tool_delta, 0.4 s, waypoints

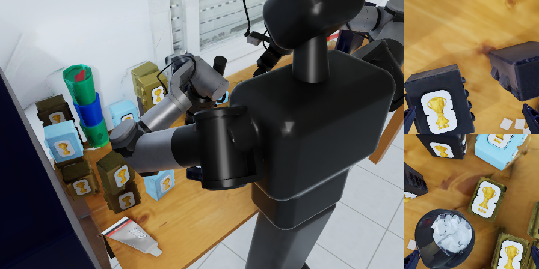R 200 734 979, -40 88 25, 54 0 84, 103. L -15 829 790, -13 96 23, 44 -15 89, 102. Camera 992, 0 73 68, 100 0 0

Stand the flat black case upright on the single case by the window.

R500500500500500500500 L491449544520471479501
